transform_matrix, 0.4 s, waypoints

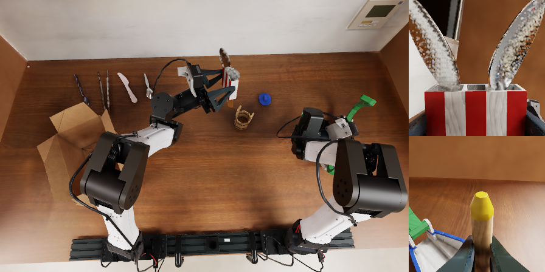R 318 -463 101, 7 -98 -19, -100 -8 4, 12. L 427 -45 286, 30 -91 28, -95 -25 19, 66. Camera 67 31 793, 36 -2 -93, -3 -100 0
right matrix: 0.052 -0.996 0.072 0.318 -0.191 -0.081 -0.978 -0.463 0.980 0.037 -0.194 0.101; gripper: 0.012
left matrix: 0.100 -0.949 0.300 0.427 0.325 -0.254 -0.911 -0.045 0.941 0.188 0.283 0.286; gripper: 0.066

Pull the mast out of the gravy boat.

right matrix: 0.025 -0.997 0.072 0.320 -0.185 -0.075 -0.980 -0.463 0.982 0.011 -0.186 0.164; gripper: 0.000
left matrix: 0.098 -0.949 0.299 0.427 0.325 -0.254 -0.911 -0.045 0.941 0.187 0.283 0.286; gripper: 0.060
